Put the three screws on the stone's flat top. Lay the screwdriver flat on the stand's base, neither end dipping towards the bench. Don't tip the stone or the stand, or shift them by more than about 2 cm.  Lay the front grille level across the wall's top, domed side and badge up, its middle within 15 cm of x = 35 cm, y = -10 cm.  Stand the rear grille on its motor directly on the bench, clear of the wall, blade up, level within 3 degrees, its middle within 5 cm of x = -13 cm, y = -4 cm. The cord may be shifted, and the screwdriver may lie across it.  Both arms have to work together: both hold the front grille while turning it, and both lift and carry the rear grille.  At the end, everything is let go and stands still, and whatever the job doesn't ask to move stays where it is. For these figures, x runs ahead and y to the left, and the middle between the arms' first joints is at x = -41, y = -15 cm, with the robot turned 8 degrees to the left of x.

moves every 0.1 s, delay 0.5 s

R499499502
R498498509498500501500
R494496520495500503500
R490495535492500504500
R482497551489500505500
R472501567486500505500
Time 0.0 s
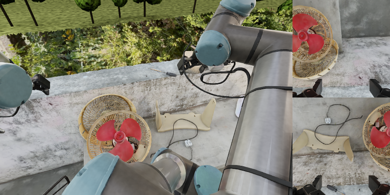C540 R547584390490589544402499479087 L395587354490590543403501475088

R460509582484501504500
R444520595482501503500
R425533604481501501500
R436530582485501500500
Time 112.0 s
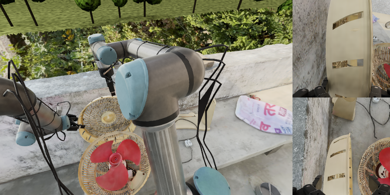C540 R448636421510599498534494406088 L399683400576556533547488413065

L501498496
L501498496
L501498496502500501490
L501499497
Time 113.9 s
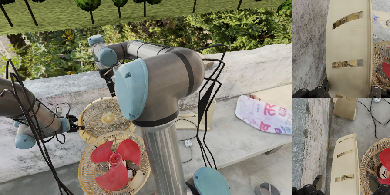C540 R448638421510600498535495406088 L400682398575556535547492412065

R500516499
R500513499
R500512499
R500512499
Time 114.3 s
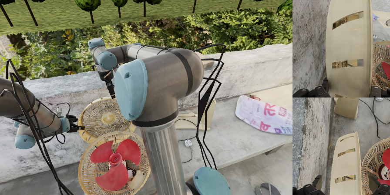C540 R447641421509600500536496407088 L400682398575556535547492412065

R500511500
R501511500
R501510500
R501510500
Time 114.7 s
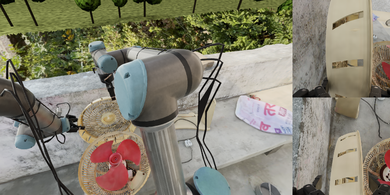C540 R447644421509600500537497407088 L400682398575556535547492412065

R501509500
R501508500
R501508500
R501507500
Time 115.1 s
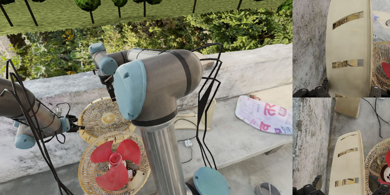C540 R447646421509600500537497407088 L400682398575556535547492412065

R501507500
R501507500
R501507500
R501506500
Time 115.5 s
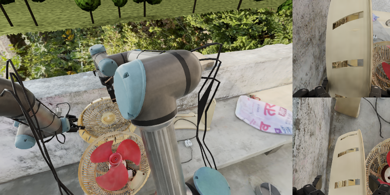C540 R447648421509600500537497407088 L400682398575556535547492412065

R501505500
R501505500
R501505500
R501506500
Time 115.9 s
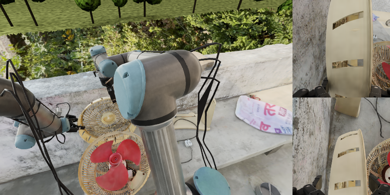C540 R447650421509600500537497407088 L400682398575556535547492412065

R501506500
R501505500
R501504500
R501503500500499500460
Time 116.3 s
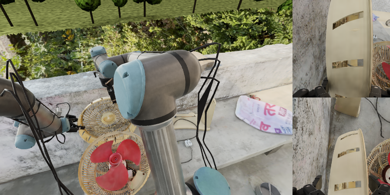C540 R447650421509600500537497407088 L400682398575556535547492412065

R501502500500499500460
R500502500500499500460
hold
R500500500500500500460
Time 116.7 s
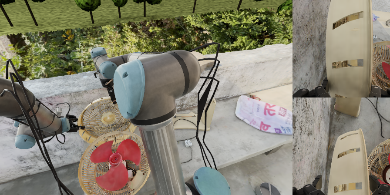C540 R447651421509600500537497407088 L400682398575556535547492412065

R500500500500500500460
R500500500500500500460
R500500500500500500460
hold
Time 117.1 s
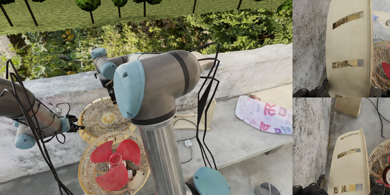C540 R448652421509600500537497407071 L400682398575556535547492412065

hold
hold
hold
hold
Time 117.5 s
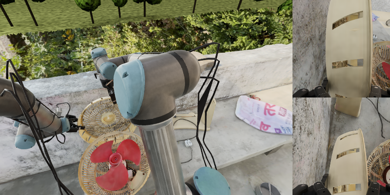C540 R448652421509600500537497407066 L400682398575556535547492412065

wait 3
R501492498501501500490 L500493501502501500490
R502484496503501501490 L500486502503501501490
R503469492506503501490 L500471504506502502490
R505455490509504502490 L500457506509503502490
R507444487511504503490 L501446506511504503490
R509437484512504504490 L503438505513504504490
R512432481514502506490 L505431501515503506490
R515429478516501507490 L508426498516502507490
R520427474517499508490 L513421491518500509490
R524426471519497510490 L516418486519498510490
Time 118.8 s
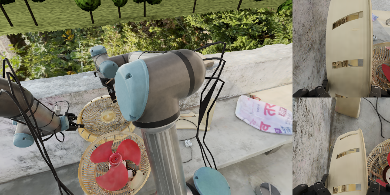C540 R448647419508600504536501407066 L400677399575555536546496411065

R528426469520496511490 L520415481520496511490
R531426467521495512490 L523414478521495511490
R524444474516495509490 L519434482517496509490
R526445473517495509490 L520434480517495509490
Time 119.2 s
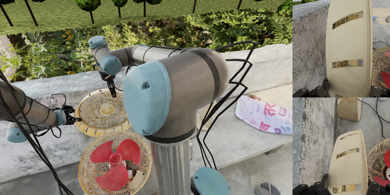C540 R451631416504599515533512406066 L401661399574554540543508410065

R527444473517495510490 L521433479518495510490
R530440470519494511490 L523427476520495511490
R532436468521494512490 L526422474521494512490
R534435468522493512490 L527419473522494512490
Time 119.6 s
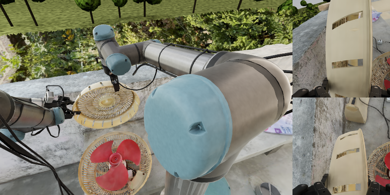C540 R458614409494595530533530411066 L405642396567554551544526414065

R534435468522493512490 L528418472522494512490
R534436468522493512490 L529419471522494512490
R534437468523493512490 L529419470523494512490
R535442473524493513490 L530424474524493513490
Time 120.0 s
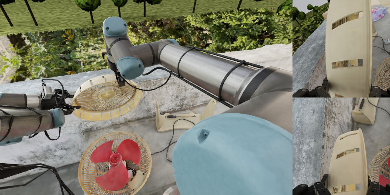C540 R465601403485589542534545417066 L410626391560552561544541421065

R535448478525493514490 L531428478525493513490
R530464489523493513490 L527446488523494512490
R525478499520494511490 L523462497520495510490
R520490506518495509490 L519476504517496509490
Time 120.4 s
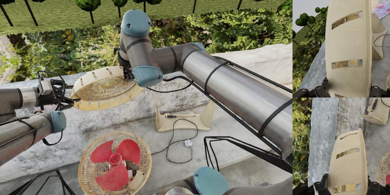C540 R473586396473579556532562428066 L417606385551546572543559432065

R516497510515495508490 L515486508514496507490
R512503512512496506490 L512494511512497506490
R509508514510497505490 L510500512510498505490
R507511515508497504490 L508505514509498505490
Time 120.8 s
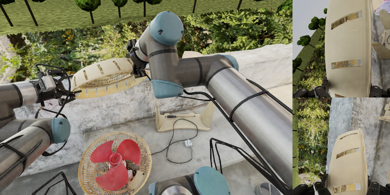C540 R482574391461563567527578443066 L424590381542537583538576447065

R506513516508497504490 L507507515508498504490
R505511513506498503490 L505507512506499504490
R504512514506498503490 L505508513506499503490
R503513514505498503490 L504508513505499503490
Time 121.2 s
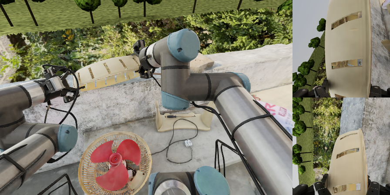C540 R486573394454551573523586454065 L427586382536529588534584458065

R503514515505498503490 L504510514505499503490
R503515516506498503490 L504510514506499503490
R503512513505498503490 L504509512505499503490
R503512513505498503490 L504509512505499503490
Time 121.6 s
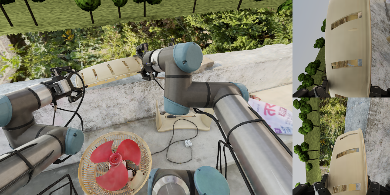C540 R488576397451545575521589460065 L429587386534525591532588464065

R503513514505498503490 L504509512505499503490
R503514515505498503490 L504510514505499503490
R503514516505498503490 L504511514506498503490
R503512514505499502490 L504510512505499503490
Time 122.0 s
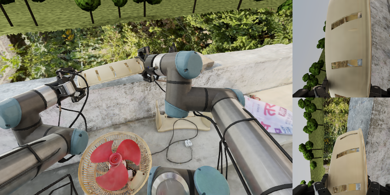C540 R489579401449540576519591464065 L429589389532522592530590468065

R503512514505499502490 L504510512505499503490
R503513514505499503490 L504510513505499503490
R503514515505498503490 L504510513505499503490
R503515516505498503490 L505511514505499503490
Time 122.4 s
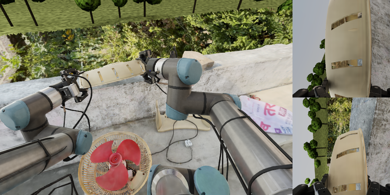C540 R489583404447536577517593468065 L430592393531519593528592472065

R503513514505498503490 L504509512505499503490
R503513515505498503490 L504510513505499503490
R503513515505498503490 L504510513505499503490
R503513516505498503490 L504510514505499503490
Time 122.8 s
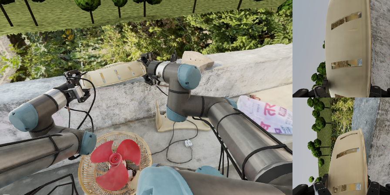C540 R490586408446532578515595472065 L431594396529516594526593476065

R503514517505498503490 L504511515506499503490
R503512515505499503490 L504510513505499503490
R503513515505499503490 L504510513505499503490
R503513515505499503490 L504510513505499503490
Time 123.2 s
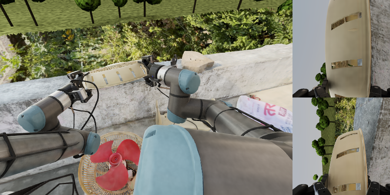C540 R491590412444527578513596476065 L431597399527513595524595480065

R503514516505499503490 L505511514505499503490
R503515517505498503490 L505511515505498503490
R503513516505498502490 L504510513505499503490
R502513516505498503490 L504510514505499503490
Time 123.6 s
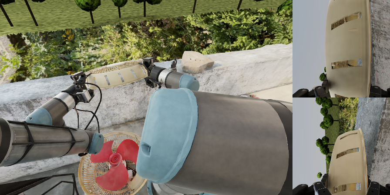C540 R491593416442523578511597480065 L432599403526510596522596484065

R502513516505498503490 L504510514505499503490
R502514517506498503490 L504511514506499503490
R503514517506498503490 L505511515506499503490
R502513516505499502490 L504510513505499503490
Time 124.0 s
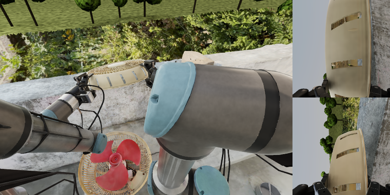C540 R492597419441518579509598484065 L433602406525507597520597488065

R502513516505499502490 L505511514505499503490
R502513517505499502490 L504511514505499503490
R502514517505498503490 L505511514505499503490
R503514518505498503490 L505511515505499503490
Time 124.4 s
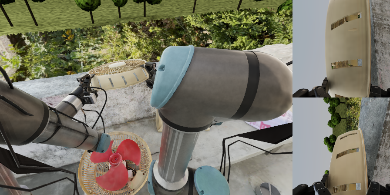C540 R493600423439514578506599488065 L433605409523504597517598492065

R502513517505498503490 L505510513505499503490
R502514517505498503490 L505511514505499503490
R502514517505498503490 L505511514505499503490
R502514517505498503490 L505512514505499503490
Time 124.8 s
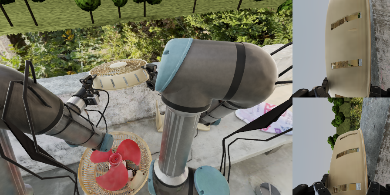C540 R493604427438509578504600492065 L434607413522500598515599496065

R502515518505498503490 L505512515505499503490
R502514517505498503490 L505511514505499503490
R502514517505498503490 L505511514505499503490
R502514517505499502490 L505512514505499503490
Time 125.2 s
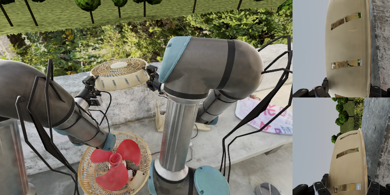C540 R494607431437504578502600496065 L434610416521497598513599500065

R502514518505499502490 L505512514505499503490
R502515518505499502490 L505512515505499503490
R502514517505498503490 L504512514505499503490
R501514517505498503490 L504512514505499503490
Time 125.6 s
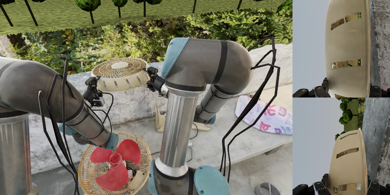C540 R494611436436500577499600500065 L435613420520494598510599504065

R501514517505498503490 L503512514505499503490
R500514516504498502490 L503512513504499503490
R500513516504499502490 L502511513504499503490
R500512514504499502490 L502510512503499503490
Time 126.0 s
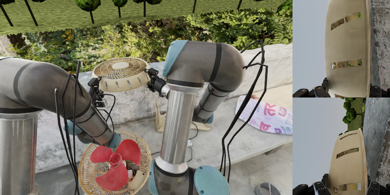C540 R495614440435495576497600503065 L436616423519490598508599508065

R499510512503499501490 L502509510503499502490
R499509511503499501490 L501508509502499502490
R498508510 L501508508
R498508509 L500508508502500501490
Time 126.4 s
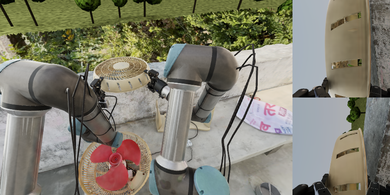C540 R495618444435491575494600507065 L436619427518487598506599512065

R498507508 L500507507
R498506507502499501490 L500507507
R498506507 L500506506502500501490
R498505507 L500505505
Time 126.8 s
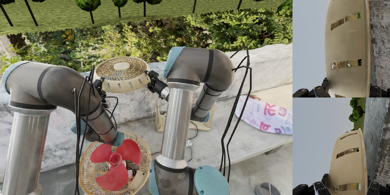C540 R495621447434488575493599509065 L436621429517485597504599514065

R498505506 L500505505
R498504505 L500504504
R498504505 L500504504
R499503504 L501503503
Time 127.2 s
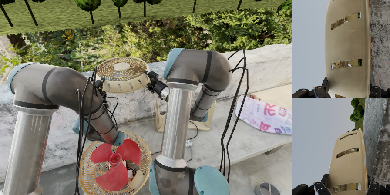C540 R495623449434487574493599510065 L436623431517484597503599515065

R499502504 L501502502
R499502503 L501502502501500501490
R499502503501500500490 L501502502
R498502503 L500502502
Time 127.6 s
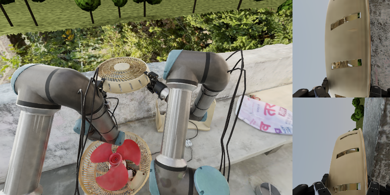C540 R495624450434486574492599511065 L436624432517483597503599516065

R498502503 L500502502
R498502503 L500502502
R498502503 L500502502
R498502503 L500502502
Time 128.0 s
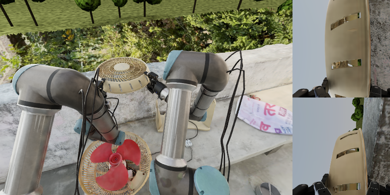C540 R494625451434486574492599511065 L436625433517483597503599516065

R498502503501499500490 L500502503
R498502503 L500502503
R498503503 L500502503
R498502503 L500502502
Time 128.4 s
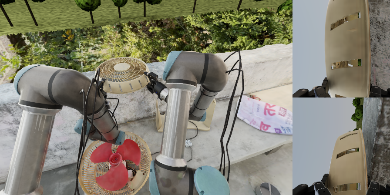C540 R494626452434486574492599512065 L436625434517483597502599517065

R498501502
hold
hold
hold
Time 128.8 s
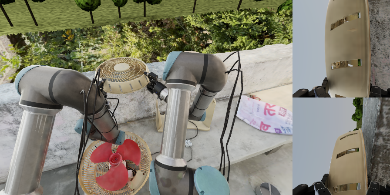C540 R494626452434485574491599512065 L436626434517483597502599517065

hold
hold
hold
hold
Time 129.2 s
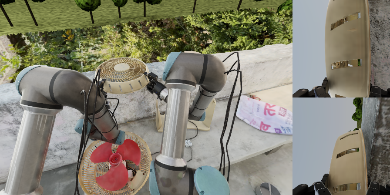C540 R494627453434485573491599512065 L436626435517483597502599517065

hold
R500501499 L501501500
R500503499 L501502500
R500503499 L501502500
R500503499 L501503500
R500503499 L501503500
R500503500 L501503500
R500503500 L501503500
R500503500 L501503500
R500503499 L501503500
R500503499 L501503500
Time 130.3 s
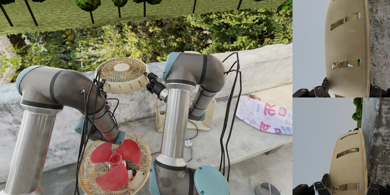C540 R494627453434485573491599513065 L435627435517483597502598517065

R500504499 L501503500
R500503499 L501503500
R500503500 L501503500
R500503500 L501503500
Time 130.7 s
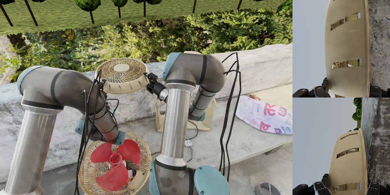C540 R494628453433485573491599513065 L435628435517483597502598517065

R500503500 L501503500
R500504500 L501504500
R500504499 L501504500
R500500500 L500500500
